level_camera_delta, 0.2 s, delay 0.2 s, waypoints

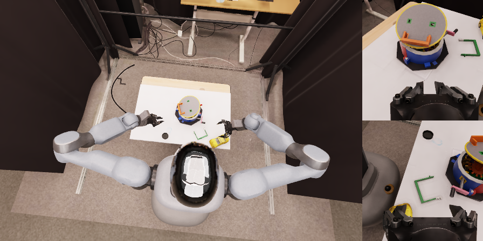R 279 1240 336, -52 85 5, -10 -11 99, 86. L -119 1239 414, 57 77 28, 44 0 -90, 23. Camera 1400, 1 95 31, 100 -1 0

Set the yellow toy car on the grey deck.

R522521492497490498501 L500500500500500500501
